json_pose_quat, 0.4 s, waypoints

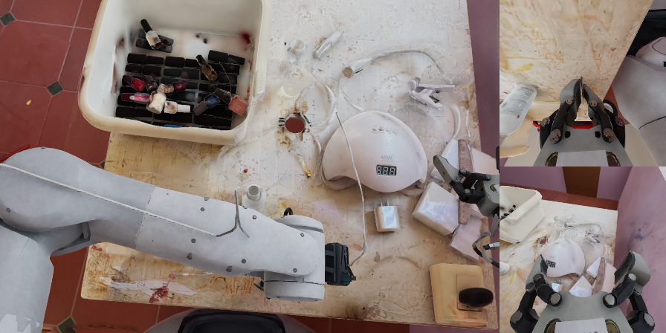R 450 -335 197, 92 27 -29, 28 -96 -1, 126. L 245 -35 28, 0 8 -100, -100 -5 -1, 2. Camera 169 -5 853, 32 3 -95, 8 -100 0
{"right": {"position": [0.450, -0.335, 0.197], "rotation": [0.089, -0.795, -0.109, -0.590], "gripper": 0.126}, "left": {"position": [0.245, -0.035, 0.028], "rotation": [0.032, -0.724, 0.689, 0.028], "gripper": 0.002}}

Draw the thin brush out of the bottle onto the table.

{"left": {"position": [0.244, -0.036, 0.016], "rotation": [0.043, -0.719, 0.692, 0.042], "gripper": 0.000}}
